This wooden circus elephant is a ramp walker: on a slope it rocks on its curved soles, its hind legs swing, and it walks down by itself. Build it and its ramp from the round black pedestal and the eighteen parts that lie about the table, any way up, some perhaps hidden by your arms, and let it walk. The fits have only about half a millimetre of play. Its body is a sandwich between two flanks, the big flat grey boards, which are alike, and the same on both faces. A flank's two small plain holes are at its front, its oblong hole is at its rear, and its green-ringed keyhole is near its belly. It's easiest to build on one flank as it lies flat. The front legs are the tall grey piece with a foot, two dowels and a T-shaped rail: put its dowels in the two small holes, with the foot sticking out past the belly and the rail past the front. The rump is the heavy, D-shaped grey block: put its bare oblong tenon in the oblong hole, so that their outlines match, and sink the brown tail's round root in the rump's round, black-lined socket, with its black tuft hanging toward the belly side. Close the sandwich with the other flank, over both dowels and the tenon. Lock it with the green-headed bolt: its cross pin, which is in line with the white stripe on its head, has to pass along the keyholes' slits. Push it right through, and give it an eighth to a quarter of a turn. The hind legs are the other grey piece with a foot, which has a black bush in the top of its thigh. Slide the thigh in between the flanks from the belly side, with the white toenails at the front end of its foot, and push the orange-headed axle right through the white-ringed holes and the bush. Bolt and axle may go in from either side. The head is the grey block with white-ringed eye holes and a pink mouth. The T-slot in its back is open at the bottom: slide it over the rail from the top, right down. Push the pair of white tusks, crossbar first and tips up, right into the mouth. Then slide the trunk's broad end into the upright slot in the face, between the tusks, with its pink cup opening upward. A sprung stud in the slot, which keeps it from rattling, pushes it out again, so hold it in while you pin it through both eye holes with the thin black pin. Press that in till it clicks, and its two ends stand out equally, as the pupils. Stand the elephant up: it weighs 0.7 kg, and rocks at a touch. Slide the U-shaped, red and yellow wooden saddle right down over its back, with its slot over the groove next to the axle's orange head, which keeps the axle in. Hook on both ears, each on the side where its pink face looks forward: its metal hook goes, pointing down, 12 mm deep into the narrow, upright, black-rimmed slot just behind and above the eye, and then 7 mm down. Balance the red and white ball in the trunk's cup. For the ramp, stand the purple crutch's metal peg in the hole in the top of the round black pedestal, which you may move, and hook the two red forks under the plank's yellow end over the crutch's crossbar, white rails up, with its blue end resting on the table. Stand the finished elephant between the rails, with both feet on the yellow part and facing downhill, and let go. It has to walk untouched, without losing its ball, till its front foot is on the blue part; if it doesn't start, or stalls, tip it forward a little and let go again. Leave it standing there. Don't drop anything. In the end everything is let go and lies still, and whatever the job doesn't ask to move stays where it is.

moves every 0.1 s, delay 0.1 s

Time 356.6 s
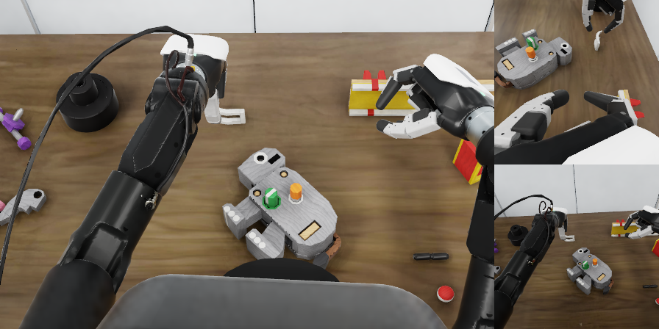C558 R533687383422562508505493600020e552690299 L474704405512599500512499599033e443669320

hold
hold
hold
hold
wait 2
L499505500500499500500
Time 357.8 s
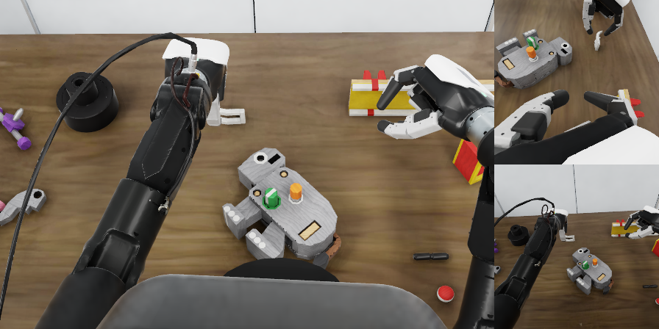C558 R533687383422561508505493600020e552690298 L474707405511599501510498599033e447671319

L504507500500499499500
L501506501
L501504501500499500482
L500500501501499500482e505502498
L500499502501499500494
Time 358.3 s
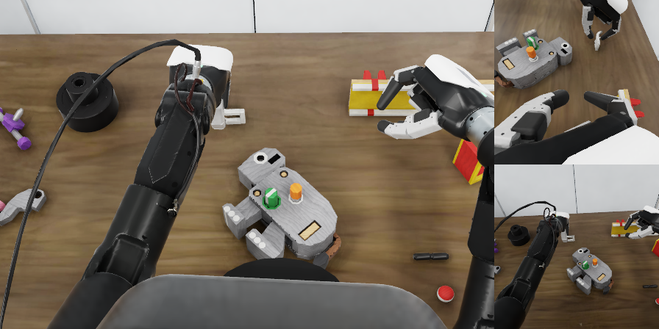C558 R533687383422561508505493600020e552690298 L475710405512599500510499600018e449672317

L501499501
L502499501
L501498501
L501498501
L500499501501501500493
L500499501500501500493
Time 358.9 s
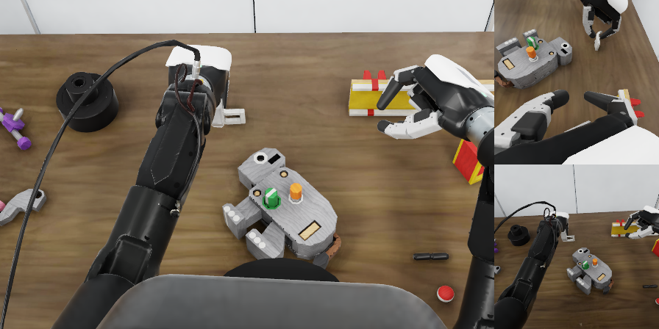C558 R533687383422561508505493600020e552690298 L475710405512599501509498600010e450673317

hold
hold
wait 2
L500500500500500500496
hold
hold
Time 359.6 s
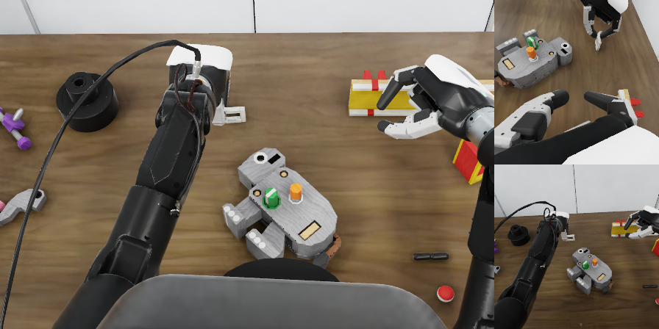C558 R533687383422561508505493600020e552690298 L475710405512599501510498600007e450673317

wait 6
L500487499
L500474499
L500474496502508499498
L499480494503515499498
L496491489502518499498
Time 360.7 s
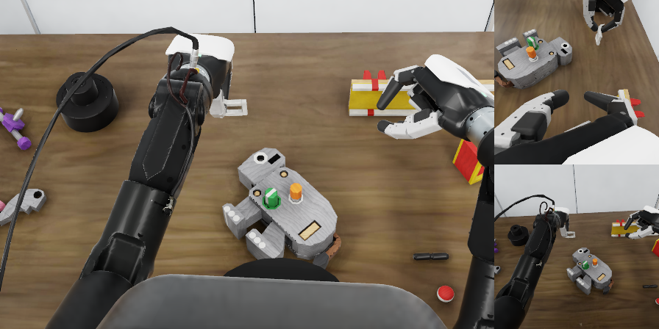C558 R533687383422561508505493600020e552690298 L477701403514599501520496598007e447672318

L493500487500518500498
L494502486500518500498
L495500487501518500498
L495499488501518500498
L495498488501518500498
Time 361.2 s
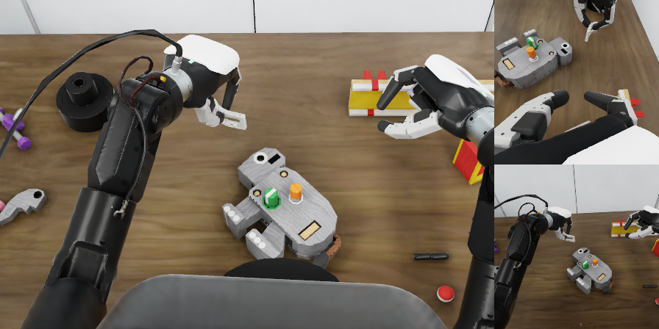C558 R533687383422561508505493600020e552690298 L476701397515599496548496588007e437673317

L495498489501518500498
L495499489501518500498e469486503
L495500489501518501498e464480505
L491501489502518503498
L491505490501518503498
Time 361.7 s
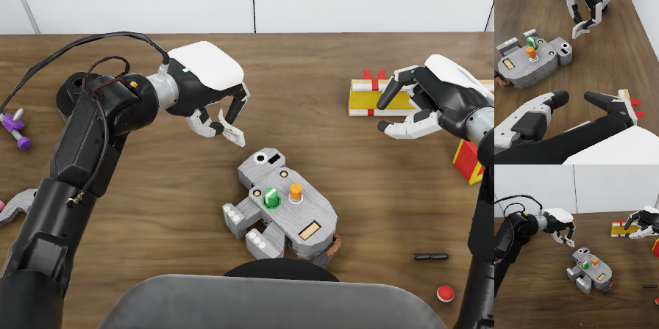C558 R533687383422561508505493600020e552690298 L477700391517598493573492568007e426667318

L490510490501517504498
L487517494501511505498
L487519497501506505498e488467510
L487519499500502505498
L492515500500500504498
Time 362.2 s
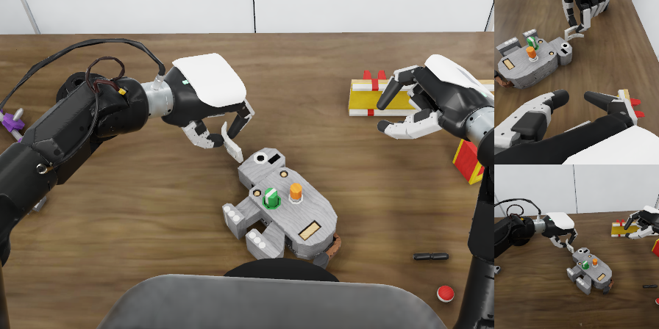C558 R533687383422561508505493600020e552690298 L476705387514599491585493553007e414651324

L498511499
L501508499e501495503
L500509499e502493504
L499507498
L500502499
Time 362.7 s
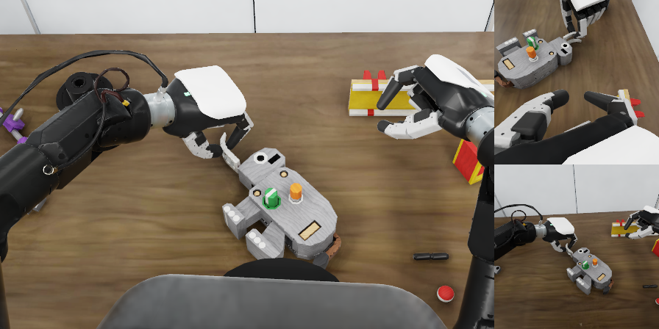C558 R533687383422561508505493600020e552690298 L476709386513599491585494552007e414649324

hold
hold
hold
hold
hold
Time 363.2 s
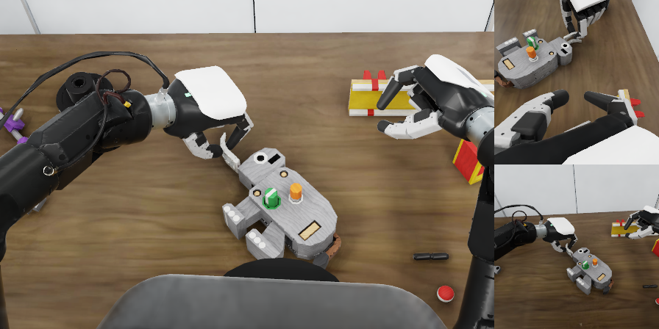C558 R533687383422561508505493600021e552690298 L476708386513599491585493553007e414649324

L499499499503500503498
L499499499507500507498
L501498497509501508498
L502498496509501508498
L501500495508501508498e494492500
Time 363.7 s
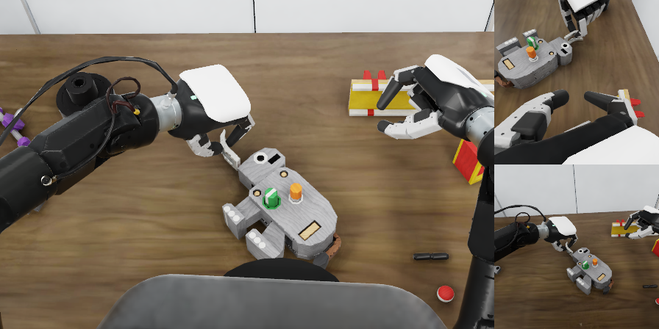C558 R533687383422561508505493600021e552690298 L477707387504600503585495553007e412648324

L501501495508501509498e496492501
L503500495505502506498
L508497496502502501498
L503498498
L498499499
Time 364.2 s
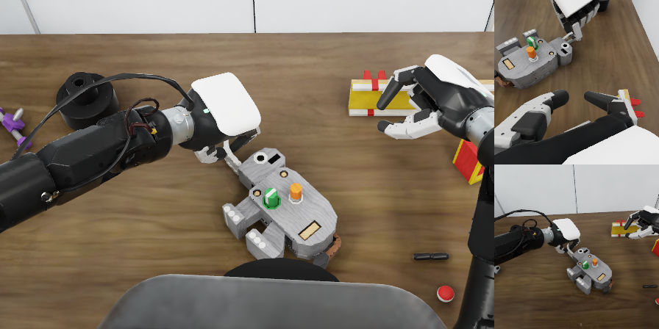C558 R533687383422561508505493600021e552690298 L478707385498600509585497552007e411646324

L500498500
L503498502
L502500500
L499501498
L500498499
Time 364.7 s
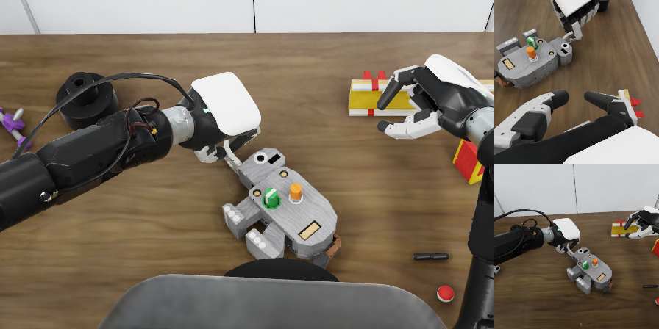C558 R533687383422561508505493600021e552690298 L478707385498600509585497552007e411646324

L502495501
L501496501
L502497501499500499498
L501500500496500495498
L500502500493500492498
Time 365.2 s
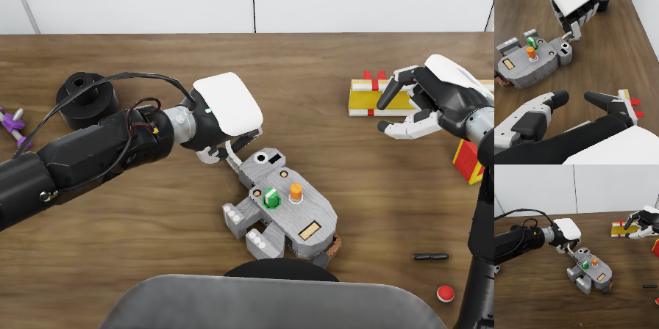C558 R533687383422561508505493600021e552690298 L478706384500600506586497552007e411646324

L500503501491500491498
L500504502491500491498
L502503502492500492498
L502503501493499492498
L502501501498499498498
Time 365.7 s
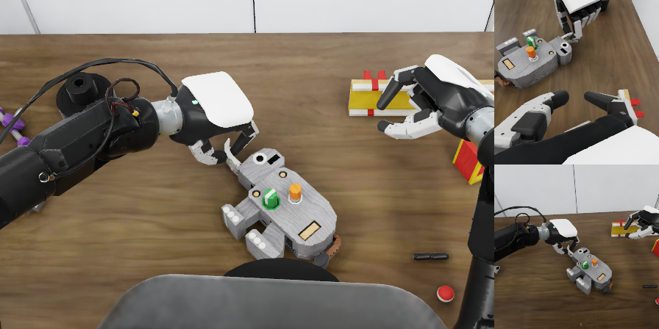C558 R533687383422561508505493600021e552690298 L478708383511599492585494552007e412647324

L501500500504500503498e498492502
L502499499504501502498e498490503
L502499498
hold
hold
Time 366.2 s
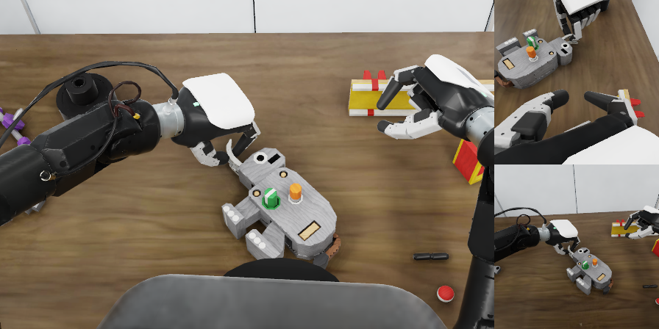C558 R533687383422561508505493600021e552690298 L479708383511599494585494552007e412645325

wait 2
L502500498
L504500496
L505501494
L505501493500501499498
L505501492
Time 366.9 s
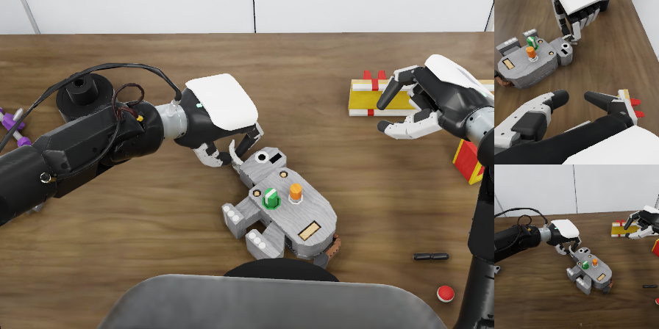C558 R533687383422561508505493600021e552690298 L480708382512599495585493552007e412645325

L503501495
L501501498
Le500496502
Le500496502
L500501498
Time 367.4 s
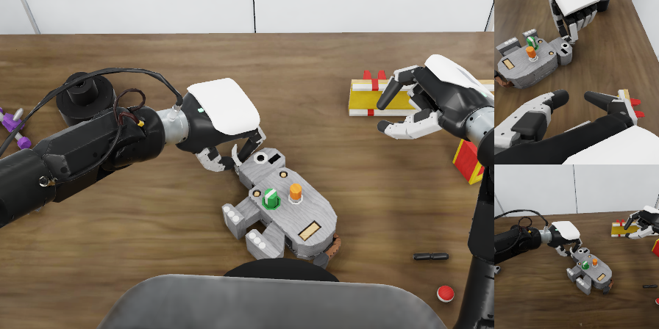C558 R533687383422561508505493600021e552690298 L481708381512599494585492552007e411645324

L501501498
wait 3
L500501500501501500514
L500501500501501500508
hold
hold
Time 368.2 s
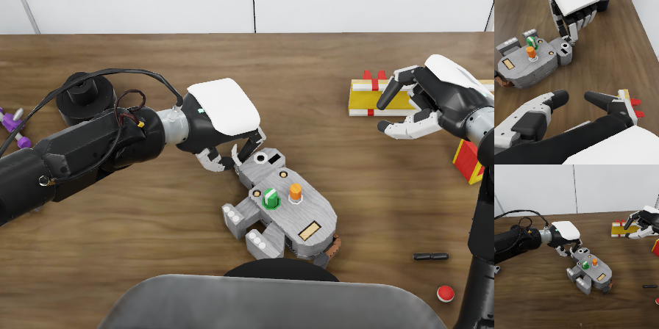C558 R533687383422561508505493600021e552690298 L481708381512599495585492552007e411645325

hold
hold
L501500501500500500510
L503500502500500500510
L501486503500500500506
L500472503
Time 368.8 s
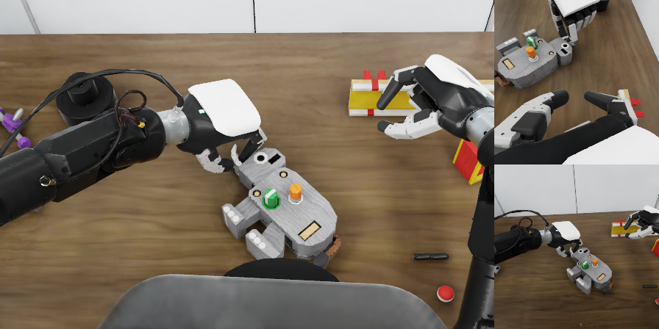C558 R533687383422561508505493600021e552690298 L481708380512599495586493551011e411644325

L500475504
L500485505
L500494503
L499498501
L499498501
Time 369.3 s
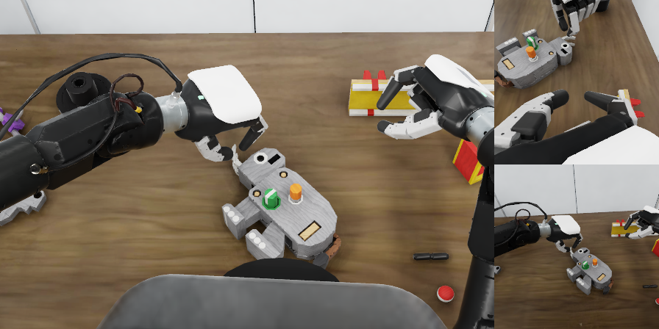C558 R533687383422561508505493600021e552690298 L482702381512599496586492550012e410641326

L499499501
hold
hold
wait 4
L511488489503499504540
L523477478507498509540
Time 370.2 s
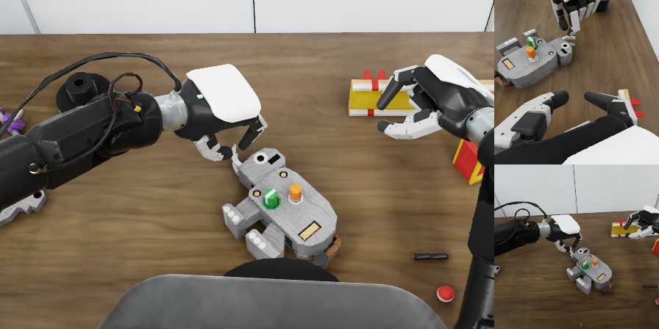C558 R533687383422561508505493600021e552690298 L481701381510599496584494553029e411639326

L534475470509501510540
L537479469509502509540
L530487473507502508540
L529494473506502508523e520518505
L527497476507501508509e523543498
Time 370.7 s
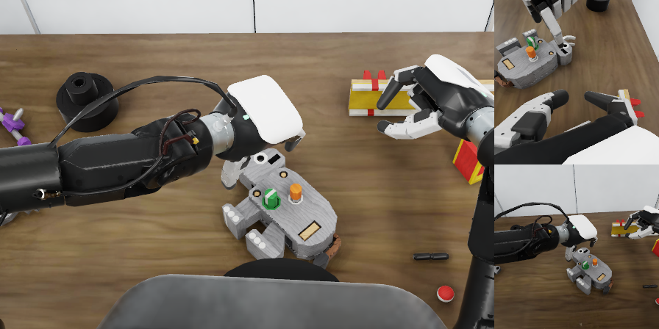C558 R533687383422561508505493600021e552690298 L492692370492599512584500555092e415638328

L528500475504500504500
L525504476501501502500
L516502486
L510505493501500501500e512525493
L506507496503500502500e511527491
